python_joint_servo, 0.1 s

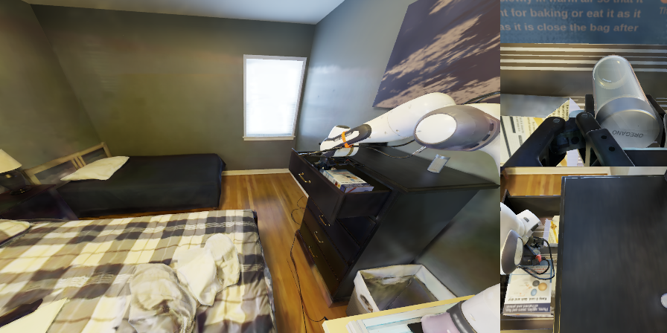R joints 3 34 -3 -94 2 142 -2, 745 6 -132, 21 0 -98, -2 100 0, 44. Camera -47 585 353, 88 -10 -46, -10 -99 2
arm.servo_j([0.055, 0.597, -0.056, -1.642, 0.034, 2.473, -0.043])
arm.gripper.move(0.044)

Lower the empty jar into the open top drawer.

arm.servo_j([0.055, 0.595, -0.056, -1.636, 0.034, 2.465, -0.043])
arm.gripper.move(0.066)
